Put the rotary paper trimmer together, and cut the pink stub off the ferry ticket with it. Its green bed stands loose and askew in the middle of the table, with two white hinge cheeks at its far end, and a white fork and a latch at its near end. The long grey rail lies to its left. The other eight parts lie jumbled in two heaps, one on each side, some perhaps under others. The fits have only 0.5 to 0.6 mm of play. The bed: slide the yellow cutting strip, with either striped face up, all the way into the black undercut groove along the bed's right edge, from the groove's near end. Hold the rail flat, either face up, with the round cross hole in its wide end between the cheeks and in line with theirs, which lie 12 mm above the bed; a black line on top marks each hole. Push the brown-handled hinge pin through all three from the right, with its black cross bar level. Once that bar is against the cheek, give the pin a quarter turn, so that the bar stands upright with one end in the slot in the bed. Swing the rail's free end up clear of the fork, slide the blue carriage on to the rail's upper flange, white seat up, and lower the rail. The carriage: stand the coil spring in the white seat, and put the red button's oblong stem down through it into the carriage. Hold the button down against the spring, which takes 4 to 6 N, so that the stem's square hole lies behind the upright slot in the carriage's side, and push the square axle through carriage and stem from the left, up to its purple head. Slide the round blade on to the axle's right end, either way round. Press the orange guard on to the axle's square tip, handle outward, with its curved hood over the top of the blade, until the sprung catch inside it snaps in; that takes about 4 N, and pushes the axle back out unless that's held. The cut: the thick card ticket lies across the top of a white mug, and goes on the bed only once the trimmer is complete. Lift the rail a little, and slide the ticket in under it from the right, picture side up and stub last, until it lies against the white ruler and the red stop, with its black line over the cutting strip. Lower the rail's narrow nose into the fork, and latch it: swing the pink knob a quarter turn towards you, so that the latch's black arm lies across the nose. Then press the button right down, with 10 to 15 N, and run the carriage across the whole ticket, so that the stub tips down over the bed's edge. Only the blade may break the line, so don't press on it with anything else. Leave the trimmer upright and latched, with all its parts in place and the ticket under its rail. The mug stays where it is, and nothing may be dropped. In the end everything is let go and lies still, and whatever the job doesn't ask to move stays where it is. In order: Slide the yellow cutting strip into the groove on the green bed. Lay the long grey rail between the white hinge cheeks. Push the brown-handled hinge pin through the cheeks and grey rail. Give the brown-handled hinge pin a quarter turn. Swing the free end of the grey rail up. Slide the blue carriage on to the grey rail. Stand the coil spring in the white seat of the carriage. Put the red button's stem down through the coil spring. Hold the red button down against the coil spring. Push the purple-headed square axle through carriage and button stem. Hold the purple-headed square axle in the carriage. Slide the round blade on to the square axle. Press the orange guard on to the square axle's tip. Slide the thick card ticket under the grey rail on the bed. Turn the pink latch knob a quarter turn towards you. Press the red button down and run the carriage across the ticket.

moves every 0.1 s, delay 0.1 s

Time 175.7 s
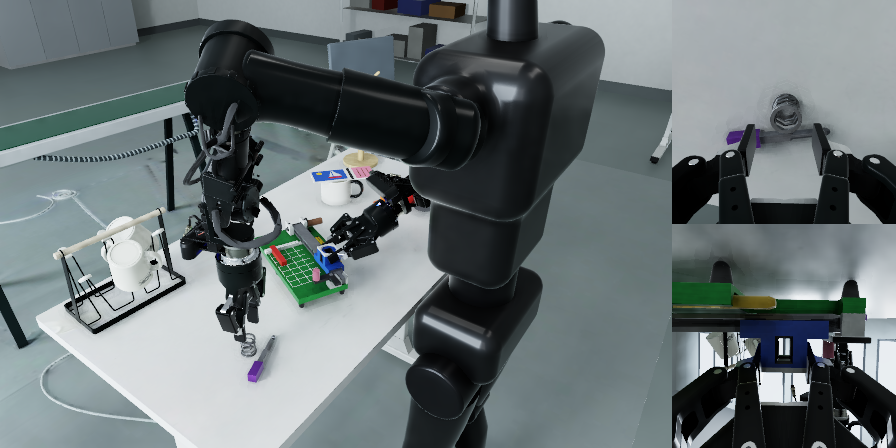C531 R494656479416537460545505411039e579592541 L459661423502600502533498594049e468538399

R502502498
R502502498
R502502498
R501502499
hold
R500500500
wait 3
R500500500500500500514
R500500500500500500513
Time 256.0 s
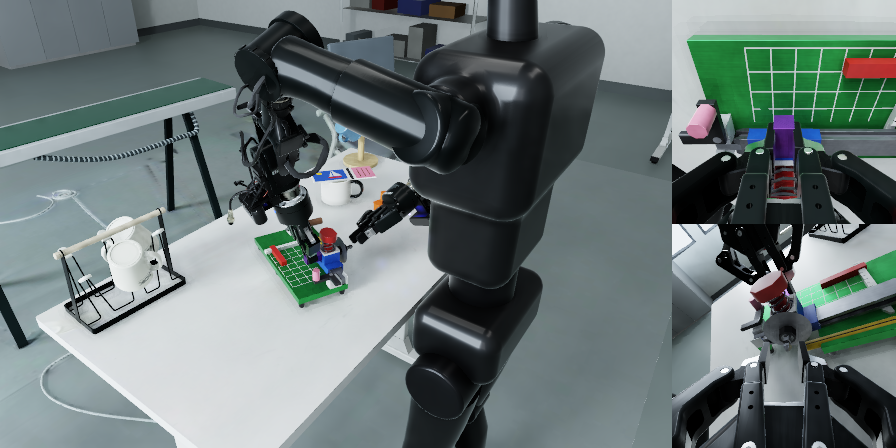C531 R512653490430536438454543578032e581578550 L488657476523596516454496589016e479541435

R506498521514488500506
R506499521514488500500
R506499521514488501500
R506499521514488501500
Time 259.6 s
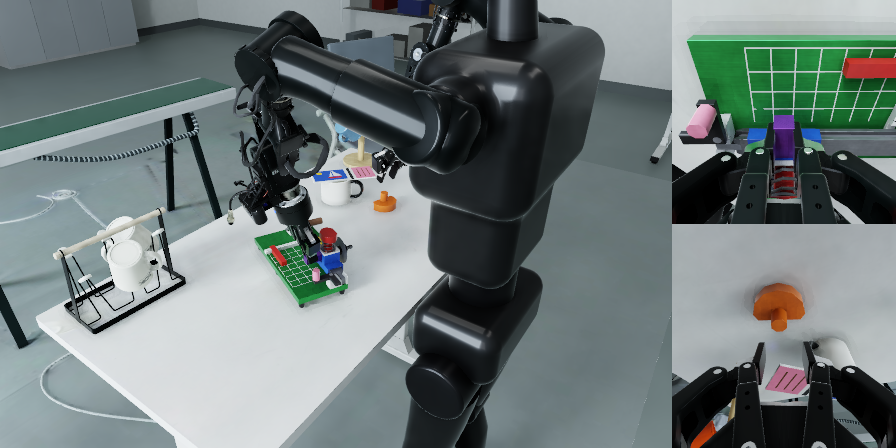C531 R534650561479593530417499444039e565531543 L488657476523596516454496589016e479541435

R500508505
R501507504502499500500
R500506505502498500500
R500507504
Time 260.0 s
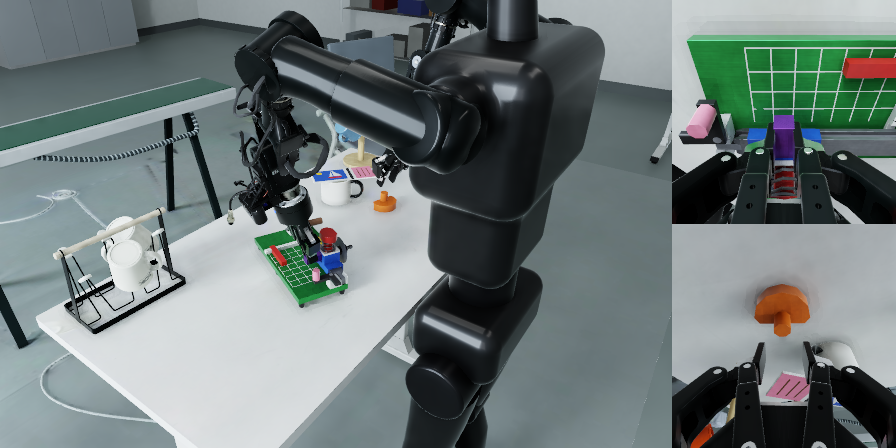C531 R534653562478593531419500442039e564534543 L488657476523596516454496589016e479541435

R501506504502499500500
R501503503
R501501502
hold
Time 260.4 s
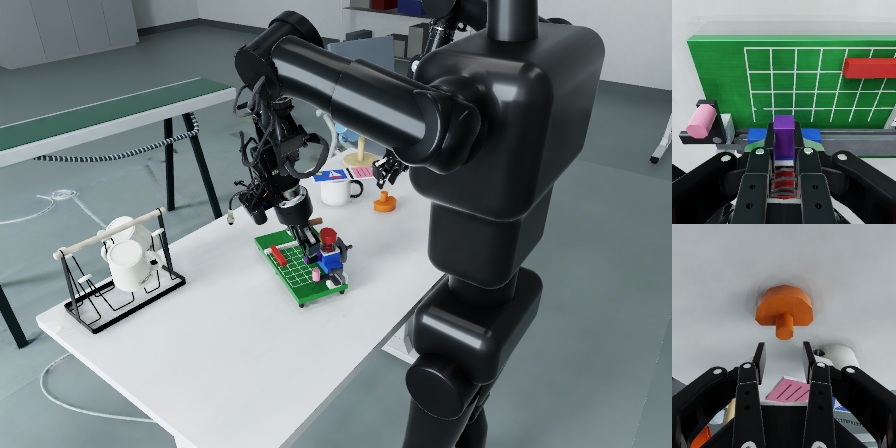C531 R535655563478592532419501441039e563536543 L488657476523596516454496589016e479541435

hold
hold
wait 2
R499508501
R498515501
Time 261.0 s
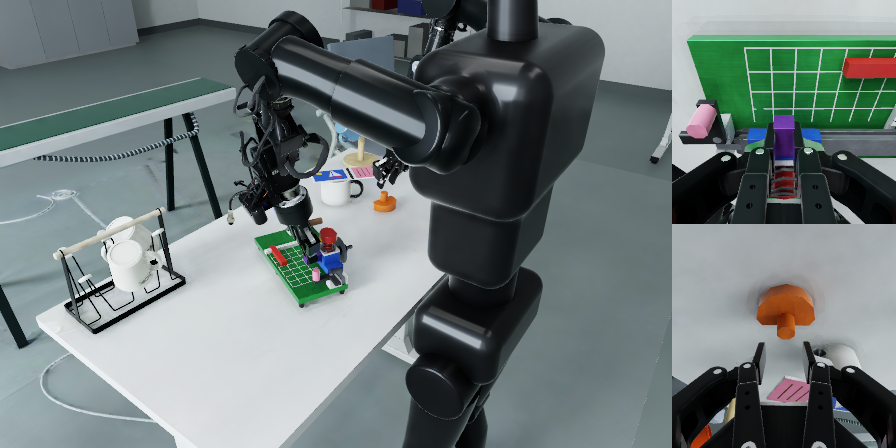C531 R535656564478592533419502441039e563536543 L488657476523596516454496589016e479541435

R499515500
R499512500
R499508500
R498507500
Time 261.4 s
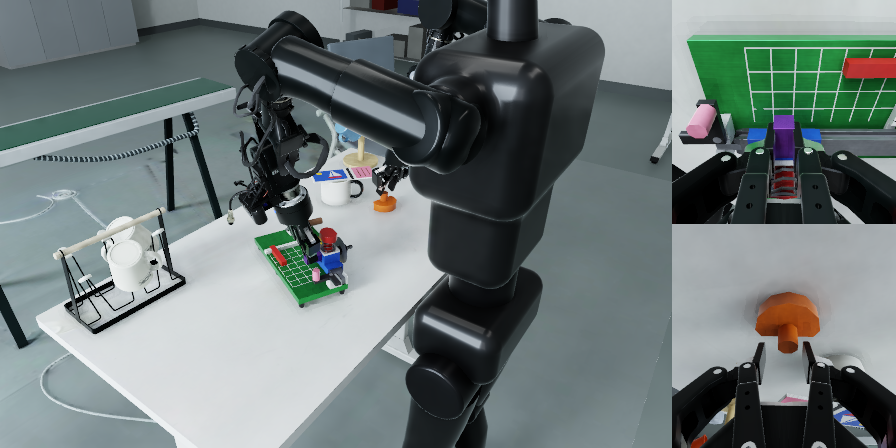C531 R535661565478592533419502441039e562541544 L488657476523596516454496589016e479541435

R498507500
R499507500
R499507500
R498506499
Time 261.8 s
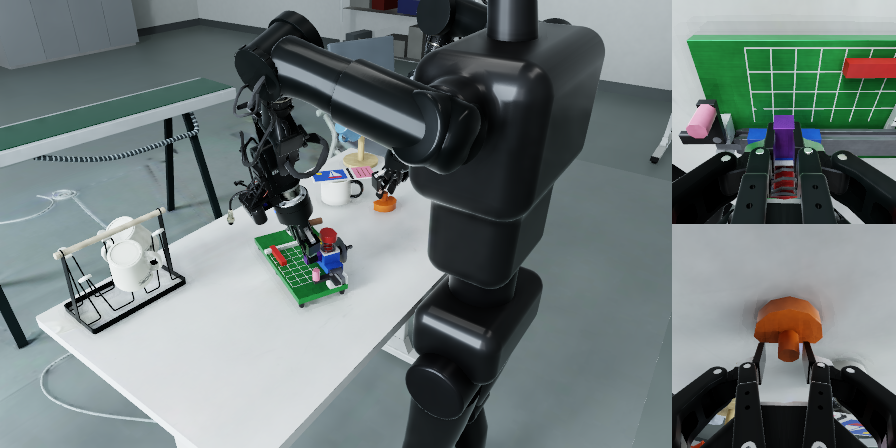C531 R534664565478592533419502441039e561544544 L488657476523596516454496589016e479541435

R499503499
hold
R499500499499500500461
R499500499499500500461
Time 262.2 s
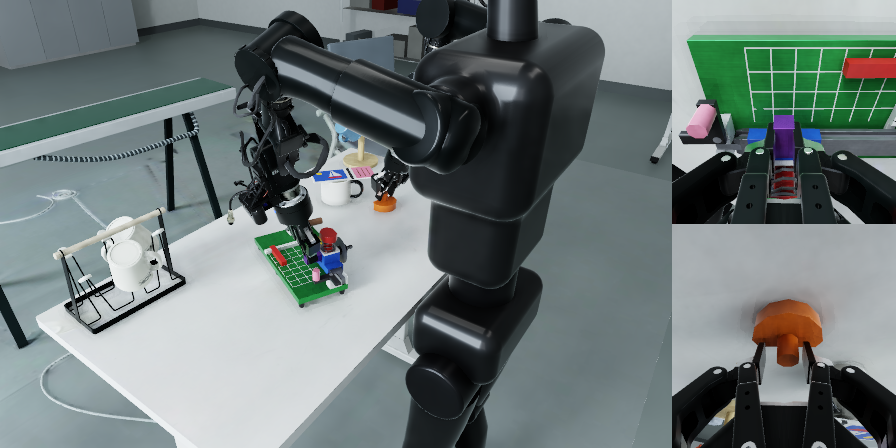C531 R534665565478592533419502441033e561545544 L488657476523596516454496589016e479541435

R500500499500501500474
R500500499500501500480
R500500499500500500480
R501501499500500500480
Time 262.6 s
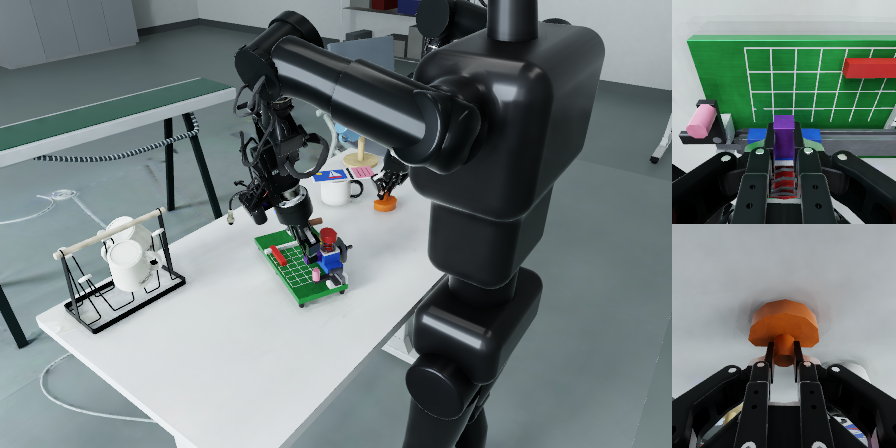C531 R534665565478592533419502441021e561544544 L488657476523596516454496589016e479541435

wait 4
R500481500
R500462500
R497461496496504501490
R497470487491507502490
R495484482487509503490
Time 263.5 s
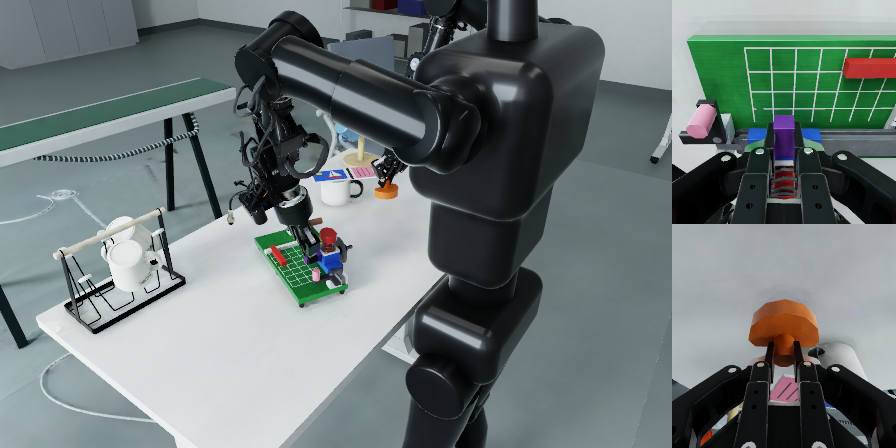C531 R534653562479593529417499444021e564535544 L488657476523596516454496589016e479541435

R494495480486511504490
R494499480486512504490
R495500479486511504490
R494500480486511504490
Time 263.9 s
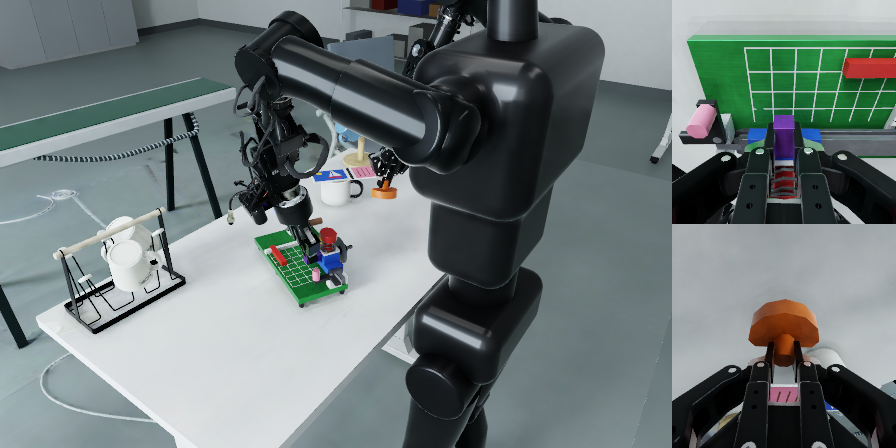C531 R532651553477597513410484460021e570532547 L488657476523596516454496589016e479541435

R495501480486511504490
R494500480486511504490
R495500479486512503490
R494500480486512504490e514511511
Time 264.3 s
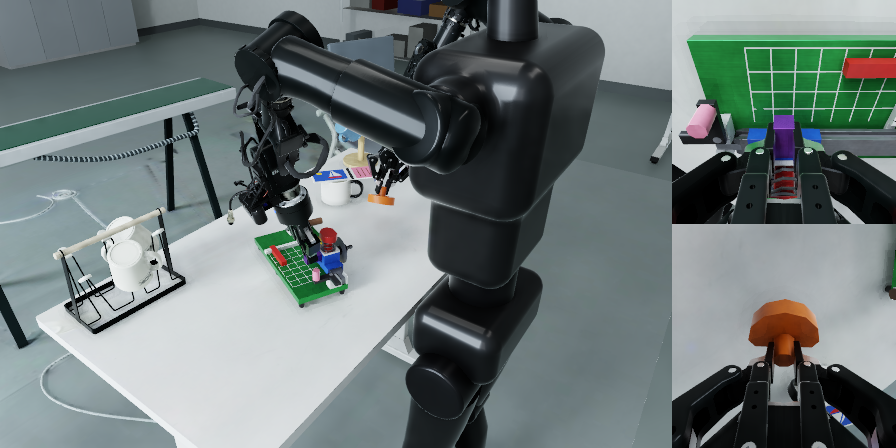C531 R530652544473596497406473479021e574535550 L488657476523596516454496589016e479541435

R494500480486511504490e515512511
R495500480486511503490
R494500480486511504490
R495501480486511504490
